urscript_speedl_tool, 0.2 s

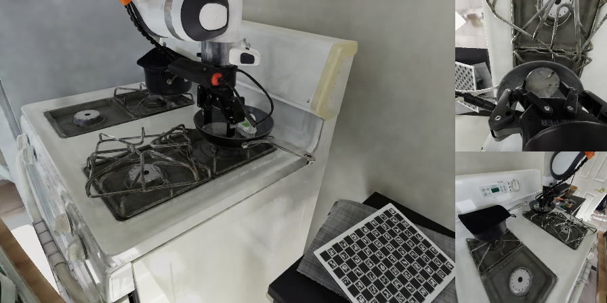R -10 342 653, 0 100 -5, -67 4 74, 84. Camera 403, 2 53 85, 100 -4 0

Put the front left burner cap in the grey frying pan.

speedl(in_tool([0.002, -0.002, -0.002, 0.01, 0.01, 0.00]), a=5)
rq_move(65)
